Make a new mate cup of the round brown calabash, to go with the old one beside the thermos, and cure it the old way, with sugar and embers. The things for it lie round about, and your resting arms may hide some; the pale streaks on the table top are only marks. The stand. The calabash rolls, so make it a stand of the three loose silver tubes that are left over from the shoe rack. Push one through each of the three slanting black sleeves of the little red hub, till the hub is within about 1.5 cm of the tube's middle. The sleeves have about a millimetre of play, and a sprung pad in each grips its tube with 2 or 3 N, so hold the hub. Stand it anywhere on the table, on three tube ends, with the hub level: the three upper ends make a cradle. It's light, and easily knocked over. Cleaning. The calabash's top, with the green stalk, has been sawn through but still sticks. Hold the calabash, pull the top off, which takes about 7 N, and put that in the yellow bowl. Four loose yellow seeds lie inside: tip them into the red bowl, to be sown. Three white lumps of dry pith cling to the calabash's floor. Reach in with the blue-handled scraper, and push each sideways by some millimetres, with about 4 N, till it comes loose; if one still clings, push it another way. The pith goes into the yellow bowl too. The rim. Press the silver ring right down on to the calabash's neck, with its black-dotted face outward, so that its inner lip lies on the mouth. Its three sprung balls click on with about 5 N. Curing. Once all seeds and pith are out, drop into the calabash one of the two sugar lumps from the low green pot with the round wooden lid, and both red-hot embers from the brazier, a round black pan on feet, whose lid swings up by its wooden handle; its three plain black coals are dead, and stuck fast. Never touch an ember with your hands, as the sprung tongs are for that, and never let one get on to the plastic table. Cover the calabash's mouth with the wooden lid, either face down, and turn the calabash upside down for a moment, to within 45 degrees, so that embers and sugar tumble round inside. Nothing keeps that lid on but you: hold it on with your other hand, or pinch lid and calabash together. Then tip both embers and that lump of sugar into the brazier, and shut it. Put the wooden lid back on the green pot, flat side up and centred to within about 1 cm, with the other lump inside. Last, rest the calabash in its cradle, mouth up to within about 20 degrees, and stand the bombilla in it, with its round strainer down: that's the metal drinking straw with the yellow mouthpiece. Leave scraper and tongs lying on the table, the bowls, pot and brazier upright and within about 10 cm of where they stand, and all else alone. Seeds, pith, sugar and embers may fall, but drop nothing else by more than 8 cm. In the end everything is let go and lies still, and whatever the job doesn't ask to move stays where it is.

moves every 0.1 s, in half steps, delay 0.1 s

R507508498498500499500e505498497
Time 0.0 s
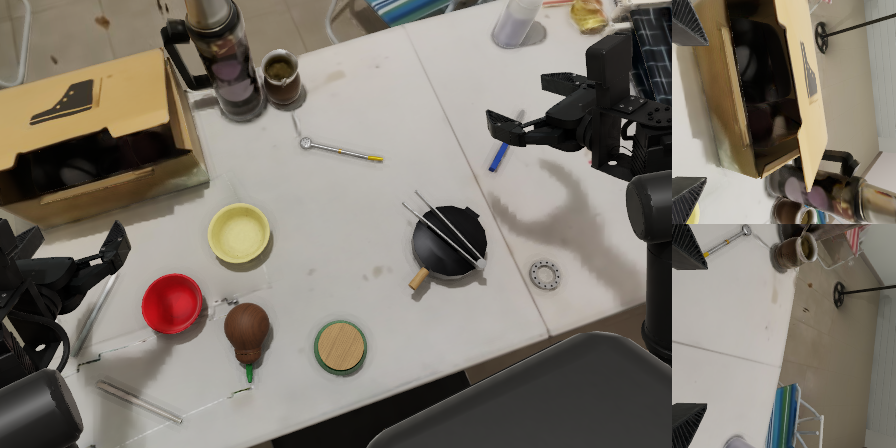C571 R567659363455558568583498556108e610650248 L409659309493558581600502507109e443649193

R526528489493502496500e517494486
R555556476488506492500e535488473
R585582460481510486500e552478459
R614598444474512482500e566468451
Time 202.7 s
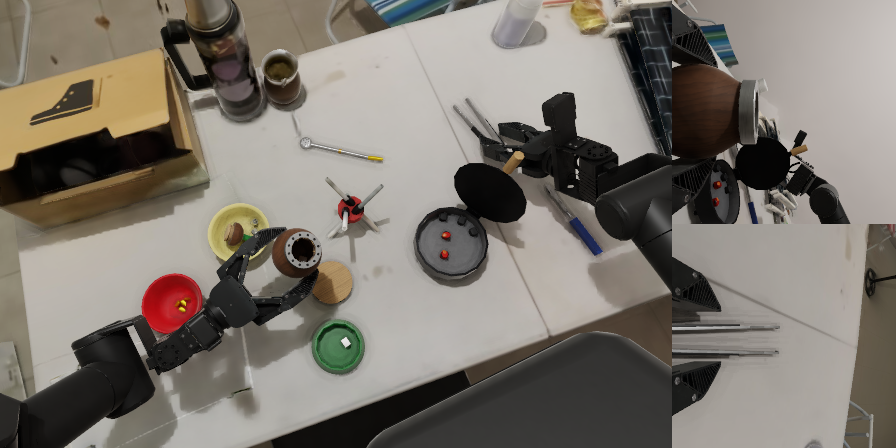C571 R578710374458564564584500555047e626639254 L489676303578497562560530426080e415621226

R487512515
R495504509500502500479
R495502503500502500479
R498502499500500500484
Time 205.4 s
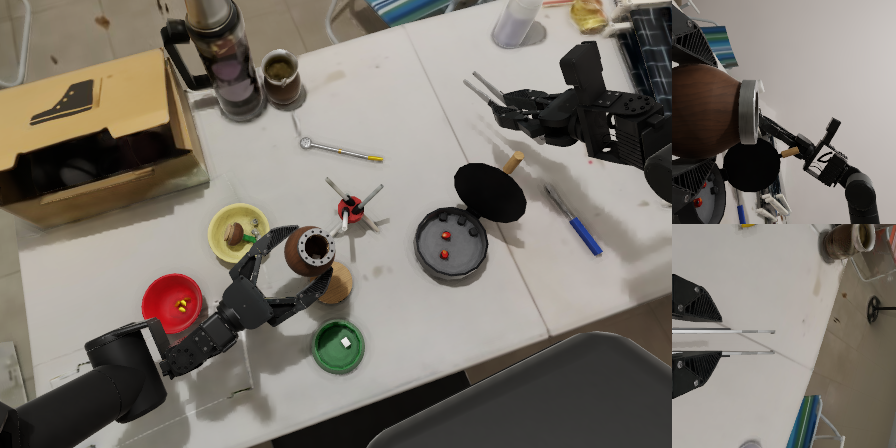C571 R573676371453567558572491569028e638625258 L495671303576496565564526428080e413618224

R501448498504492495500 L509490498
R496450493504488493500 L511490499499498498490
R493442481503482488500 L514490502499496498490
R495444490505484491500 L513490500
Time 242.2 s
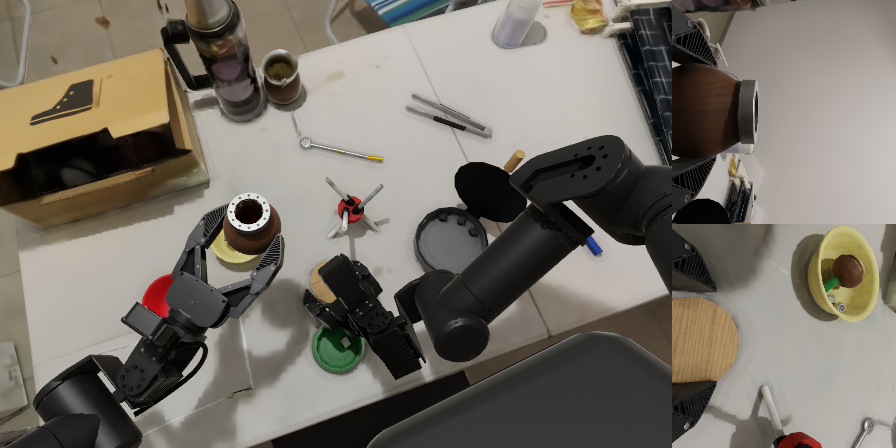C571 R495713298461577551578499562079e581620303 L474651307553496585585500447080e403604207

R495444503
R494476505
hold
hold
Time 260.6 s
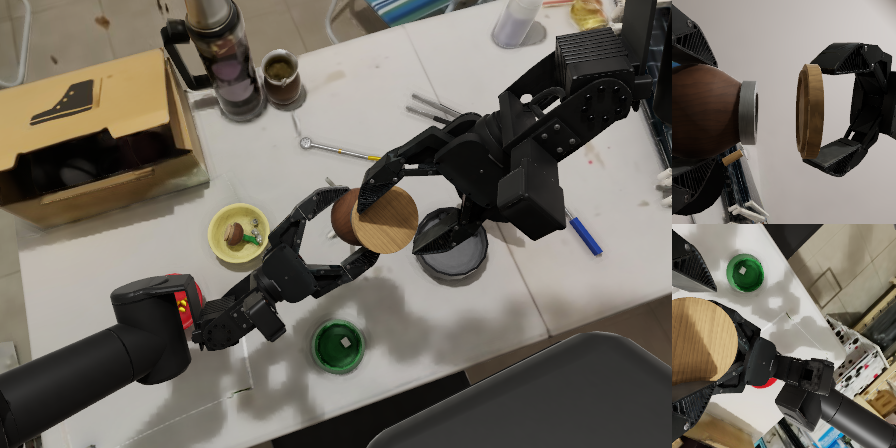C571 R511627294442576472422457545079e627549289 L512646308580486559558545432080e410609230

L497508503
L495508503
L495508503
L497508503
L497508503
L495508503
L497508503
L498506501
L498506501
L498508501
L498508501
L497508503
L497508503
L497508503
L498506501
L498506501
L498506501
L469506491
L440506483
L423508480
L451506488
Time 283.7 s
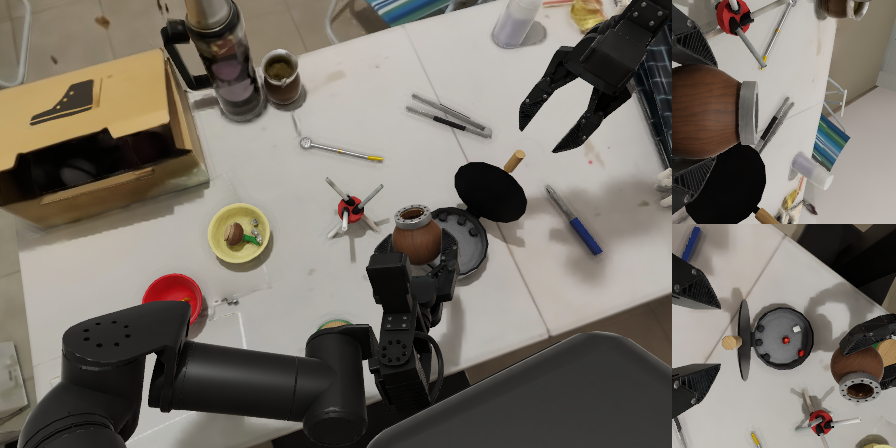C571 R572650337479594474424501565051e632558289 L530672309519544588594466496080e437627248

L438480511532504518490e456494466
L436488513534504518490e456500458
L436498511532502518490
L441502510528502519490
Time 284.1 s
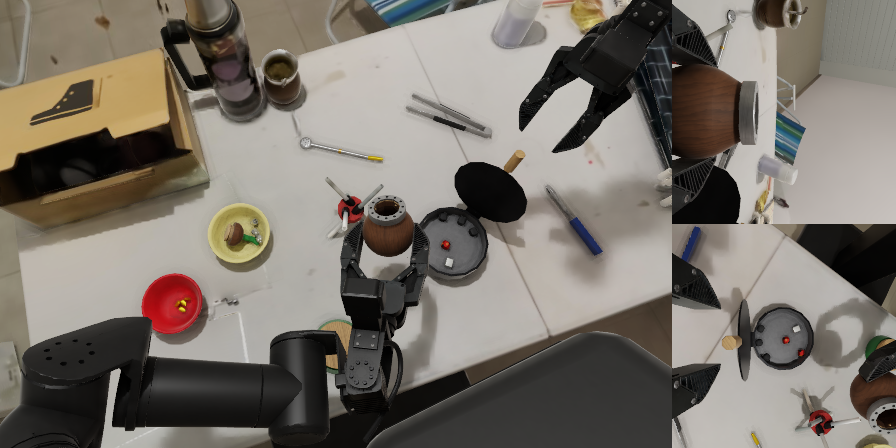C571 R572650337479594474424501565051e632558289 L519667311518525595597479487080e430626244

L448506508525502516490
L458504507519502512490e480506467
L467510505514502508490e486510469
L474512505513500506490
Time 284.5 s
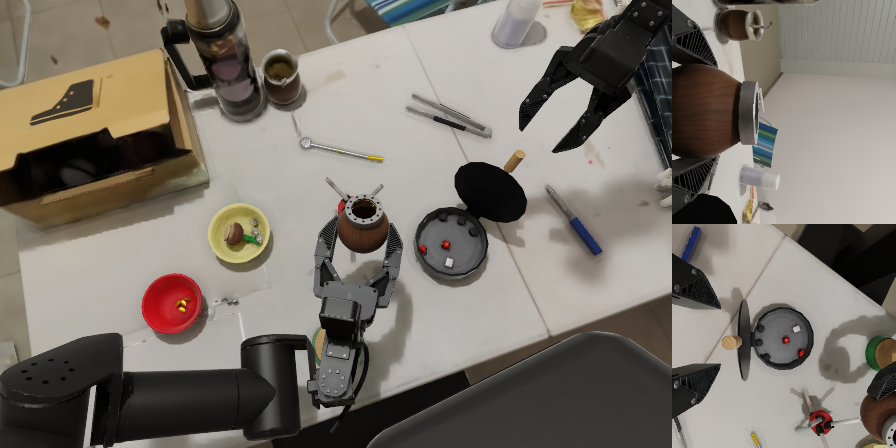C571 R572650337478594474424501565051e632558289 L511668313519511598598491482080e426626239

L477512506511500505490
L482510503507500504490
L483508501507500504490
L483508501507502504490
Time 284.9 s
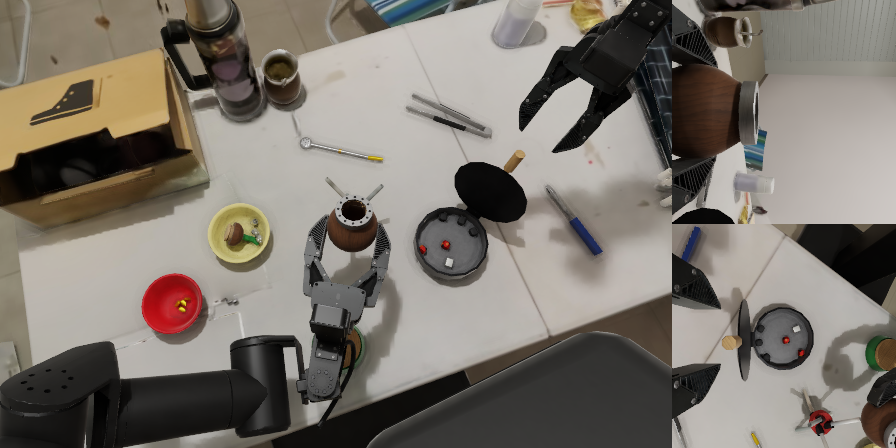C571 R572650337478594474424501565051e632558289 L507669314519504598598496481080e425627237

L483508501507502504490
L485508500507500504490e497510482
L492506500e498508485
L494504500
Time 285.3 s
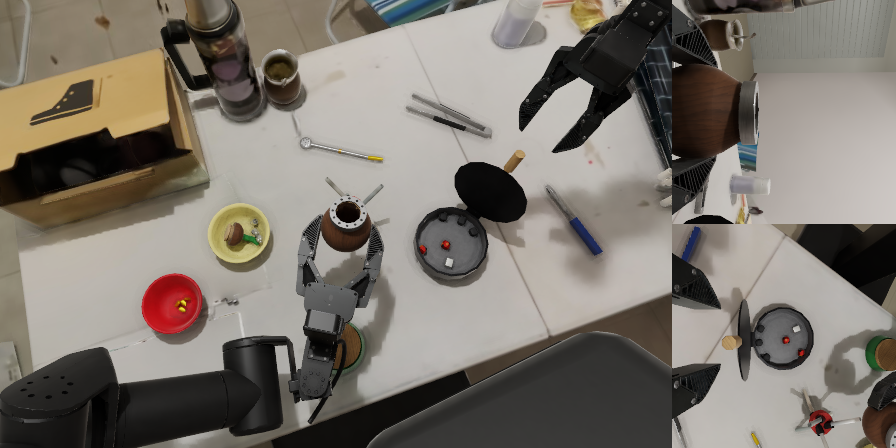C571 R572650337478594474424501565051e632558289 L505670314520500598598500480080e425628235

hold
hold
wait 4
R492526491497500503483
R482554482493500508483
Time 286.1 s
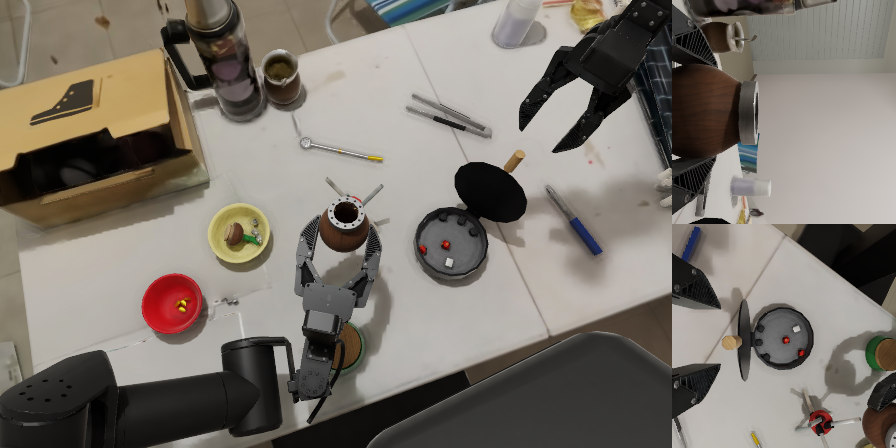C571 R572651337478594474424500565049e632559290 L504671314519500598598500481080e425628234

R481570474490500507487
R483570474488502507500
R490540485493500504478
R500516494498500499479
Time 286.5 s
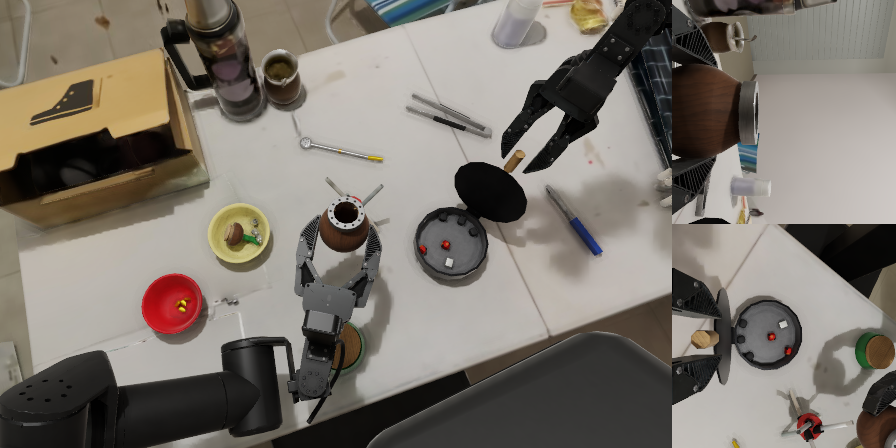C571 R568663332473590467424500565030e629562294 L504671314519500598598500481080e425628234

R499500502500500500484
R500498500500500500494
hold
hold
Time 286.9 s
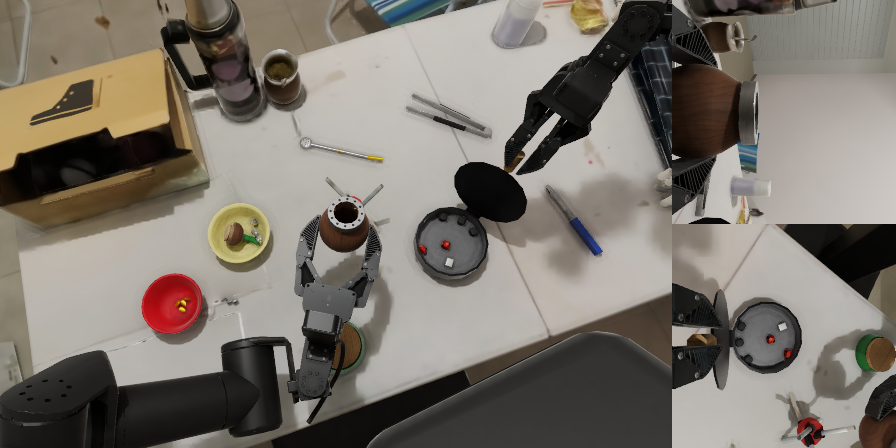C571 R568664332473591467424500565017e629563294 L504671314519500598598500481080e425628234

hold
R480496477502500501507
R461494455
R460492453
R461498453500498500500
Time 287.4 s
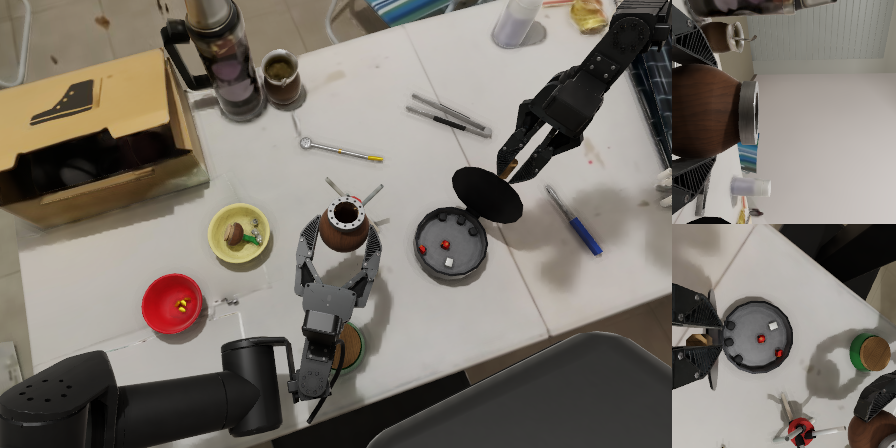C571 R564663327473591468424500565017e630561293 L504671314519500598598500481080e425628234

R455502447502500499500
R461502453
R463508454
R459516448501500498500
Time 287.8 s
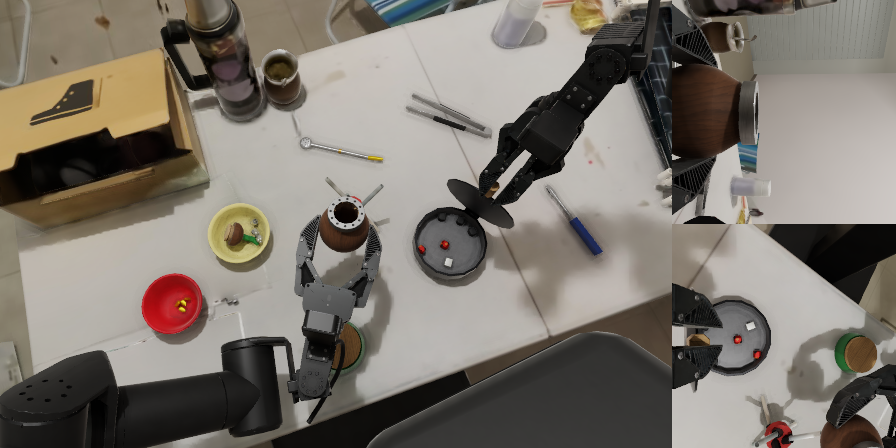C571 R555664317474592470424500565017e630559292 L504671314519500598598500481080e425628234

R463516454
R467522457
R462532451502498501500
R469528458
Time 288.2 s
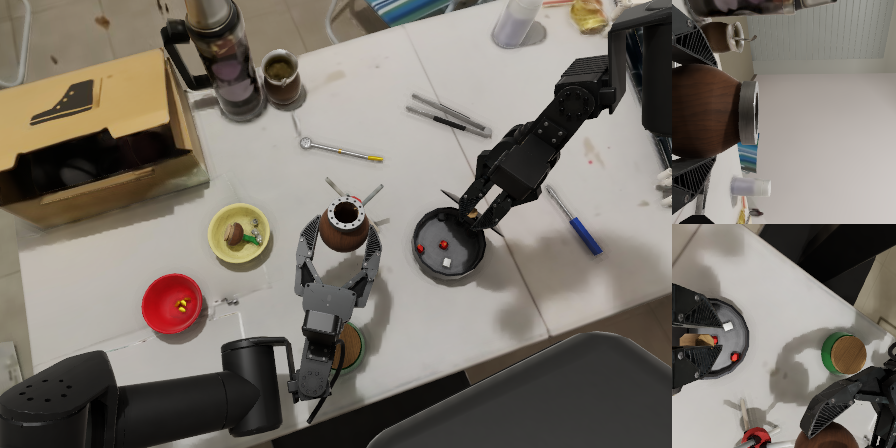C571 R548668310474592471424500565017e627557294 L504671314519500598598500481080e425628234

R471532458
R467544455499500498500
R474538461
R477544464501498498500
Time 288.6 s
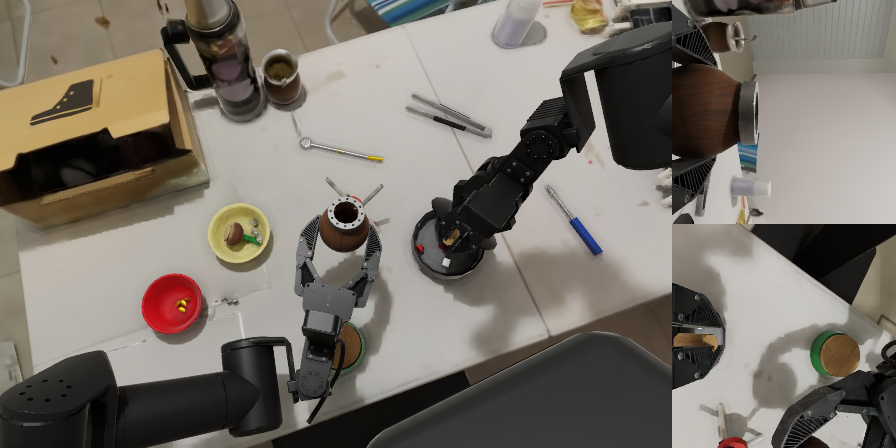C571 R542675302475593472424499565017e620558299 L504671314519500598598500481080e425628234

R476554462
R481548465
R484552468499498498500
R484558470
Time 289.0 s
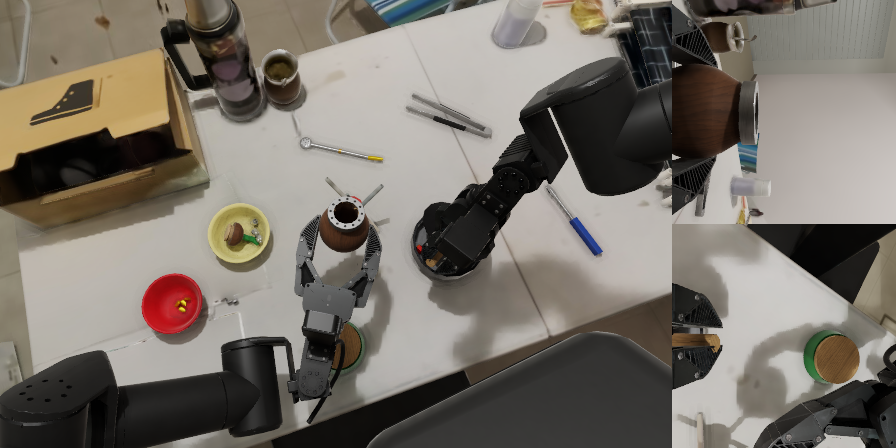C571 R537684297475593473424499565017e613561304 L504671314519500598598500481080e425628234

R486550475499500496500
R490544483
R491540487
R493536488
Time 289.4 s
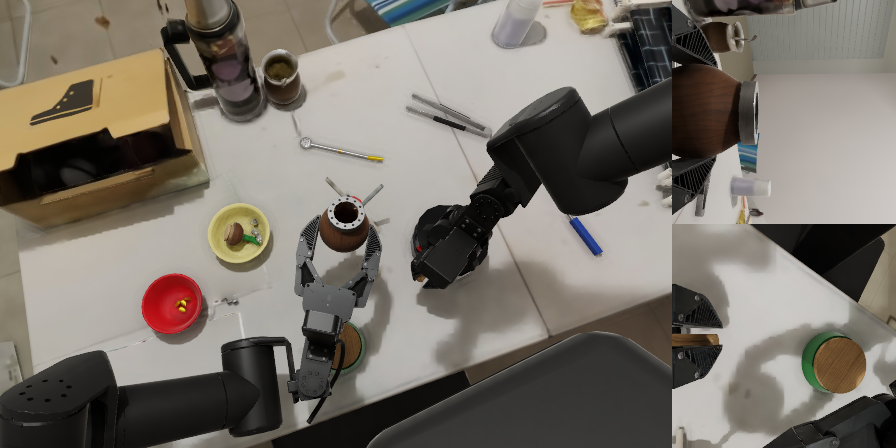C571 R535693293477594473424500565016e606566308 L504671314519500598598500481080e425628234

R496528491
R498524493502500501500
R498520493
R498518493
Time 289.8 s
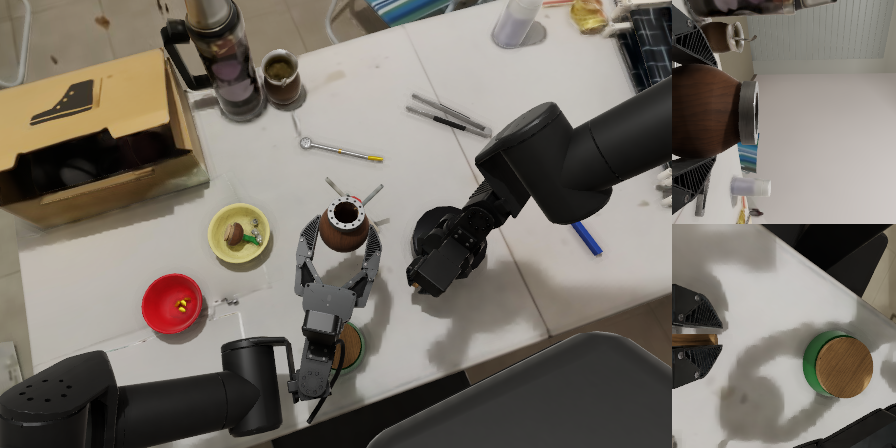C571 R534699292477594474424499565016e603570310 L504671314519500598598500481080e425628234

R498516493
R499516496
R499516496
R499514496
